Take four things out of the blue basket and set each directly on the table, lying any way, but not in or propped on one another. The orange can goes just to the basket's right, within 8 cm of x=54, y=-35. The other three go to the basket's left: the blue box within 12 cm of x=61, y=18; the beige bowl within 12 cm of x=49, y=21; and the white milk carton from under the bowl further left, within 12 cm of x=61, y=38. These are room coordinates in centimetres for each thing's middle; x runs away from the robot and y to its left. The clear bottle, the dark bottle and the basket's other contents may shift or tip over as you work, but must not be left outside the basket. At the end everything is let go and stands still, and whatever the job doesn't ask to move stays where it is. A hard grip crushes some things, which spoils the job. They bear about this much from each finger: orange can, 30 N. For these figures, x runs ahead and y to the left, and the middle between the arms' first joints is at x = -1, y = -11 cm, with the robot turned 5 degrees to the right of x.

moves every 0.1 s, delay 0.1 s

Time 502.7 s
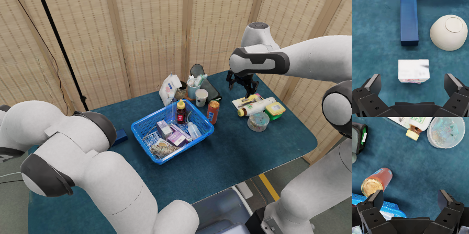C551 R573695442500600500576500435075e608591335 L375716388546585526551499414085e443618317

hold
hold
hold
hold
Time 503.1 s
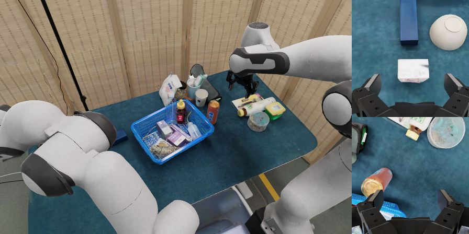C551 R573695442500600500576500435075e608591335 L375716388546585526551499414085e443618317

hold
hold
hold
hold
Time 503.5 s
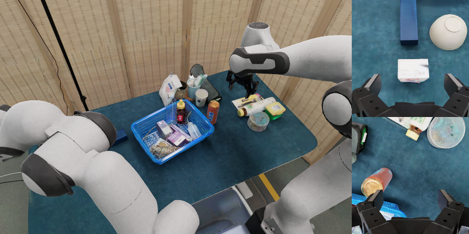C551 R573695442500600500576500435075e608591335 L375716388546585526551499414085e443618317

hold
hold
hold
hold
